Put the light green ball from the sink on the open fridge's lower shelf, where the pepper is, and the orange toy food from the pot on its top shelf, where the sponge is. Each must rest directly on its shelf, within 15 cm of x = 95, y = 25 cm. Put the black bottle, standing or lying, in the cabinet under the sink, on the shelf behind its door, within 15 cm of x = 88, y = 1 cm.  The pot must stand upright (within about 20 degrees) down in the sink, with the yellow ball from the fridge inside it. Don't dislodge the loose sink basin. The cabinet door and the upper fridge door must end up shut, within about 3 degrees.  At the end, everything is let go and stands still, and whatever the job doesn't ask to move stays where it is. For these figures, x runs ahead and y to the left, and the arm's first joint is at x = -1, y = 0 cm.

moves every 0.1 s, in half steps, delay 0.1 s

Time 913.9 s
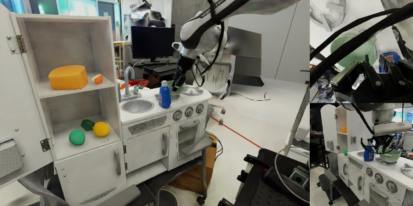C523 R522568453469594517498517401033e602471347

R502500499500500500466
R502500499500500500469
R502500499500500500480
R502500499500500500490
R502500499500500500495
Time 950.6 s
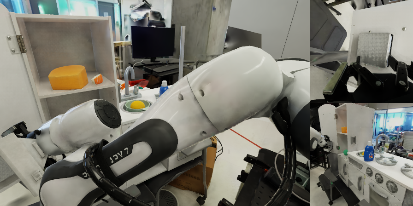C523 R400581345415548520453413512072e556522310

R581562475499490479500
R591562476498490478500
R598560476498488478500
R607560480498488478500
R612560484498486478500
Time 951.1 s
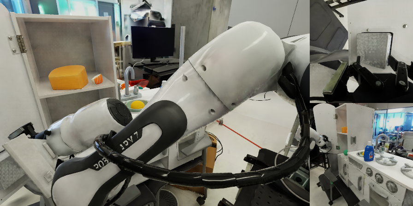C523 R408581343415550516451413511072e558511314

R617560488501486478500
R618558494501486478500
R619558500501488478500
R617558504501488478500
R613558509501488478500
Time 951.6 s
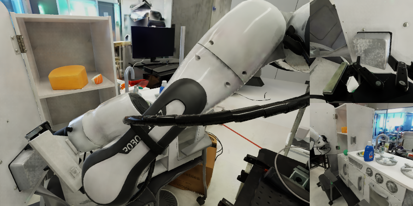C523 R419581344415552512449415509072e563501323

R607558510499488479500
R598558511500488481500
R590556509500490481500
R580554505501490483500
R571550502501490483500
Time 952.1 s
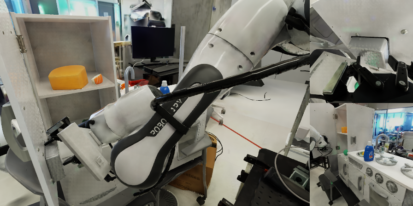C523 R428581349416554509446416506072e569494331

R552532494500492484500
R538516489500492484500
R528496485501492486500
R521478485501494486500
R527450486503492489500
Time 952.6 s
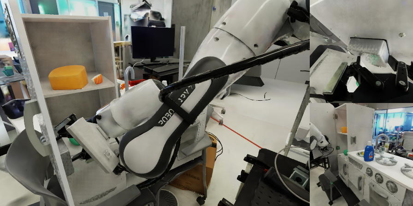C523 R431581351419558507443418506072e572491333

R532424488505492492500
R536392497518486491500
R539372502530478491500
R538362510540472490500
R542360515547470488500
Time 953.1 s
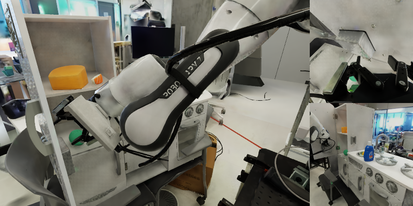C523 R432564356420559509441420496072e578482333

R540382508544472488500
R535404500538474489500
R530444484525480492500
R525474476516484492500
R522494470510486494500
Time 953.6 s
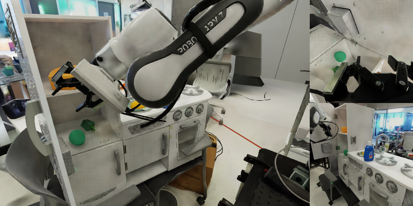C523 R435547362421560512439425476072e585472331

R518498468509488495500
R515496470507490496500e511482487
R513494471508490498500
R513492476505492497500
R510492482
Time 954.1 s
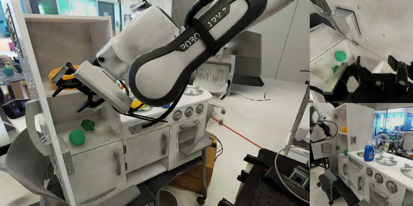C523 R436547359422561511439427471072e586471331

R509494492
R505498501
R502502503
R499502503
R497502502
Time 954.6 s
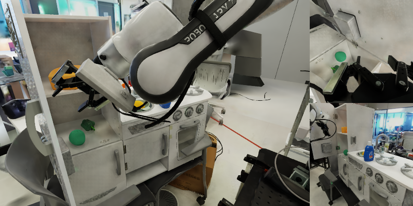C523 R438546358422562510438427470072e587469330

R496502500
R496500500
R496500500
R496500500
R496500500
R496500500
R497500502
R497500502
R497500502
R496500500
R496500500
R496500500
R496482500507496500460
R497464502513490499460
R497432502526482496460
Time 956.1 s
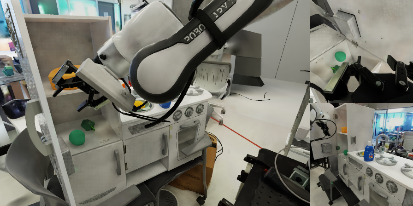C523 R437545358422562510439428468058e588469330

R501408502535476493460
R507388503540472490460
R509380504545470489462
R512380504547468488472
R513384506547468488483
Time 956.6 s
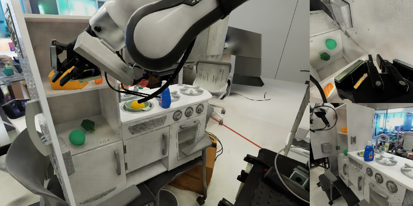C523 R436526358422562511444440443007e592465329

R512390504547468488493
R510390505549468489500
R508392505549468489500
R508392505549468489500
R505390504549468489500
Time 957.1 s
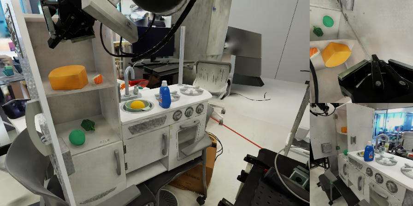C523 R436504358424563512456461419000e597461328

R502388503549468489500
R490384495546470491500
R480382486544474492500
R459380471542476496500
R441382456538478498500
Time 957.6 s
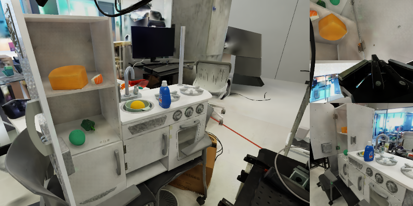C523 R435481356424564515471487405000e596461325

R422418444529484501500
R409454443520490502500
R402486447514494503500
R408522455508496502500
R416548462505500501500
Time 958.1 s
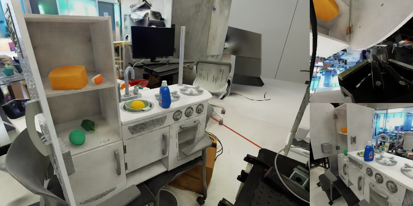C523 R424471343423562515480498402000e587466322

R433550475
R463562492505506497500
R489568504503508493500
R499552510504510495500
R530532522503514493500
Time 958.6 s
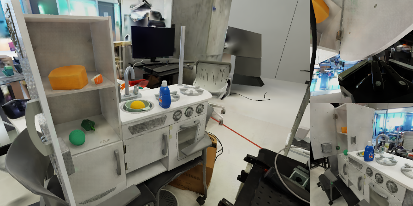C523 R417482340425564513481498402000e580472322

R558528535503518489500
R569528540502518487500
R583528553502520485500
R591528557499520482500e565438489
R584526547499518482500
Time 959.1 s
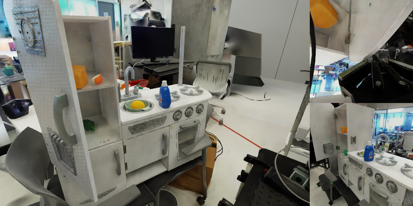C523 R425482348428567518474498403000e585468322

R583526553499520482500
R581524561500520484500
R572522557502520487500
R566520570502522492500
R558518577502522496500
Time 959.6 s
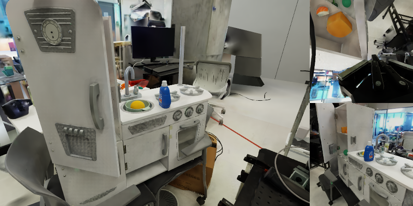C523 R435483359435572523466499406000e591463323

R550516568502522499500
R542514570503522501500
R532508569503520505500
R523502549504516507500
R517498548504514507500
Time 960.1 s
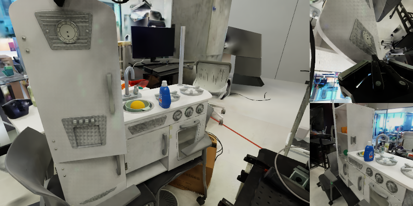C523 R441485372438573529457499410000e594462324

R512498544506514506500
R511496538506514506500
R507496535506512506500
R503494533506512506500
R501494525506510506500
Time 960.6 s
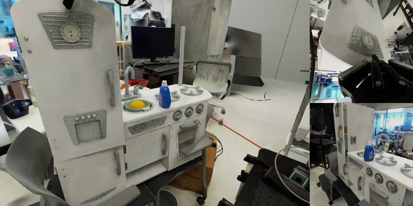C523 R442486377438572531453499412000e594462325

R498494527506510506500
R496494528506510506500
R494492529506510506500
R491492531506510506500
R488492531506510506500
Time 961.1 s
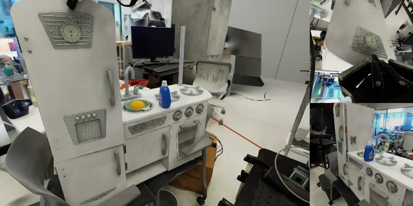C523 R443486380439572533451499413000e594462326

R486494532506508506500
R488496526506508506500
R486496520506508506500
R488494514506506506500
R488494512506506506500
